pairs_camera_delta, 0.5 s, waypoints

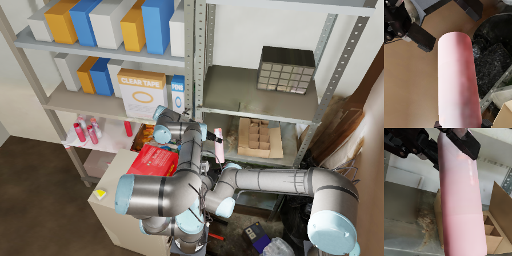R 125 173 1275, 44 -32 84, 88 1 -47, 76. L 124 58 1278, 89 41 21, -24 0 97, 35. Camera 1297, 0 -68 -74

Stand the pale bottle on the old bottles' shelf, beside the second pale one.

R: position x=+0 y=+0 z=+0 | L: position x=-2 y=-7 z=-2 rotation rx=+1.3 ry=+1.2 rz=-2.2 grip=-18
